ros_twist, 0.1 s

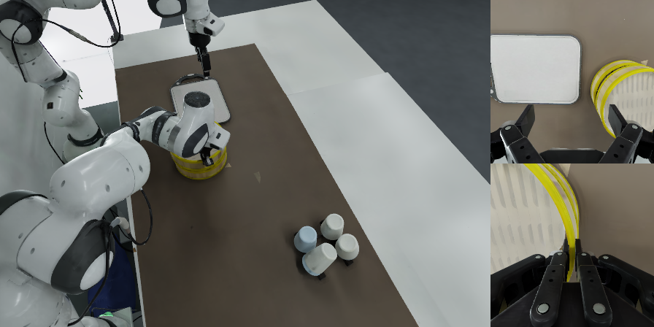R 448 38 127, -3 12 -99, 10 -99 -12, 9. L 536 328 301, 0 1 -100, 0 -100 -1, 88. Camera 396 -576 1003, 18 53 -83, 95 -32 0

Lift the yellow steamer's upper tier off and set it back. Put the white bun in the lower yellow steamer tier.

right_twist: {linear: {x: -0.004, y: 0.002, z: -0.003}, angular: {x: 0.00, y: 0.00, z: 0.00}}
right_gripper: {position: 0.000}
left_twist: {linear: {x: 0.000, y: 0.000, z: 0.000}, angular: {x: 0.00, y: 0.00, z: 0.00}}
left_gripper: {position: 0.088}
